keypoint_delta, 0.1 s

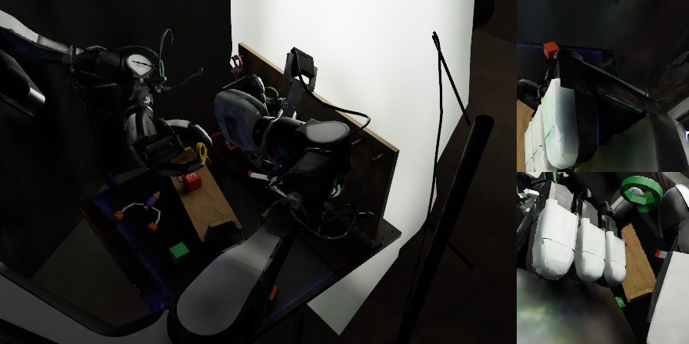R 20 474 706, 26 61 75, 94 1 -34, 14, tips 37 91 63, 38 50 69, 24 73 2, 39 70 -12, 51 69 -27. L -109 598 723, 93 33 -14, -22 21 -95, 32, tips 11 -103 87, 10 -46 88, 14 -77 23, 30 -77 13, 48 -76 3. Camera 775, 0 67 75, 100 0 0

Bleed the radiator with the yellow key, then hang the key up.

R515520489542503484513503487t500500500i500500500 L513503502508486523496494461t500500500
